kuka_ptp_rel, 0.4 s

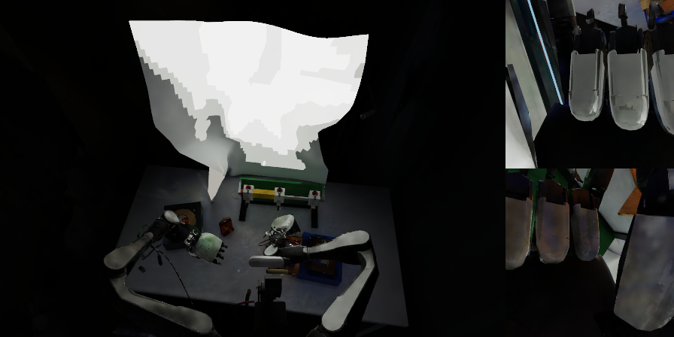R joints -29 -89 50 -84 -88 21, 377 -116 62, 2 12 -99, -98 19 0, 24, tips 44 97 68, 47 47 75, 26 76 7, 41 75 -7, 54 72 -21. L joints 36 -49 73 103 -79 17, 299 210 98, -48 20 -85, -32 -95 -5, 33, tips 46 -99 67, 45 -41 71, 25 -71 7, 30 -78 -17, 50 -69 -22. Camera -93 22 1288, 56 0 -83, -2 -100 -2

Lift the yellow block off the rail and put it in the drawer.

R: PTP_REL {A1 13.25, A2 2.77, A3 -5.31, A4 9.20, A5 -3.87, A6 -9.45}
R: GRIP(34.3)
R: SET_thumb({thumb_x -0.1, thumb_y 1.0, thumb_z 0.2})
R: SET_index({index_x 0.0, index_y -2.1, index_z 0.7})
L: GRIP(36.7)
L: SET_index({index_x 0.0, index_y 0.9, index_z 0.3})
